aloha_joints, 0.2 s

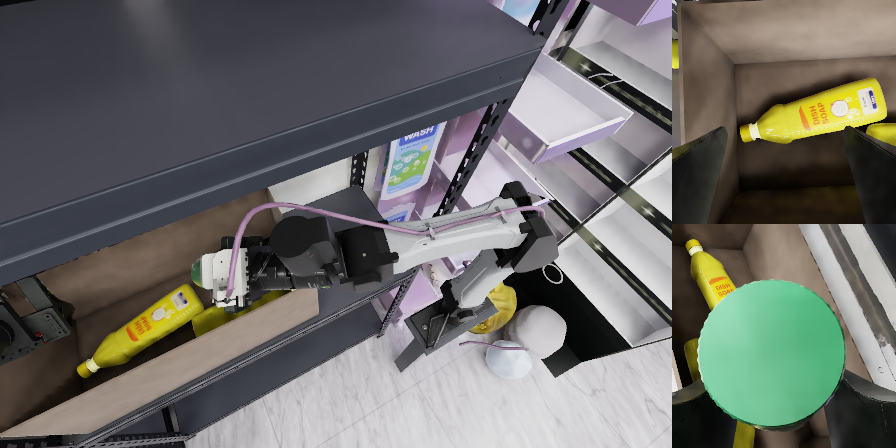R joints 72 88 78 -2 12 -28, 199 46 320, 49 85 -19, 79 -35 50, 53. L joints -21 60 75 -52 -16 -11, 274 336 290, 81 -3 -58, -4 -100 -1, 87. Camera -86 -22 800, 48 -26 -84, -47 -88 0
[-0.372, 1.041, 1.302, -0.905, -0.277, -0.190, 1.00, 1.255, 1.531, 1.366, -0.036, 0.209, -0.491, 0.61]

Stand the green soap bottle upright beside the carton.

[-0.372, 1.041, 1.302, -0.905, -0.277, -0.190, 1.00, 1.426, 1.372, 1.286, 0.056, 0.530, -0.787, 0.14]
